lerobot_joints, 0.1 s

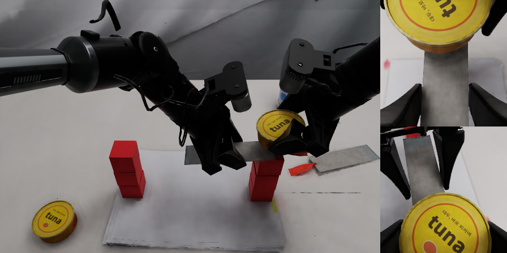R joints 9 91 -67 36 56 -82, 333 -139 173, 20 52 -83, 95 -29 5, 72. L joints -36 119 -90 -41 50 78, 330 -70 131, 1 -62 -79, -100 0 -2, 45. Camera 10 -13 488, 73 4 -69, 1 -100 -4
{"right_j1.pos": 8.6, "right_j2.pos": 91.2, "right_j3.pos": -67.1, "right_j4.pos": 35.8, "right_j5.pos": 56.0, "right_j6.pos": -82.0, "right_grip.pos": 72, "left_j1.pos": -36.3, "left_j2.pos": 119.3, "left_j3.pos": -90.1, "left_j4.pos": -41.4, "left_j5.pos": 50.4, "left_j6.pos": 77.8, "left_grip.pos": 45}

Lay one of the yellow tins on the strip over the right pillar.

{"right_j1.pos": 9.0, "right_j2.pos": 91.0, "right_j3.pos": -67.9, "right_j4.pos": 36.6, "right_j5.pos": 57.8, "right_j6.pos": -82.3, "right_grip.pos": 31, "left_j1.pos": -36.3, "left_j2.pos": 119.3, "left_j3.pos": -90.0, "left_j4.pos": -41.4, "left_j5.pos": 50.4, "left_j6.pos": 77.8, "left_grip.pos": 0}
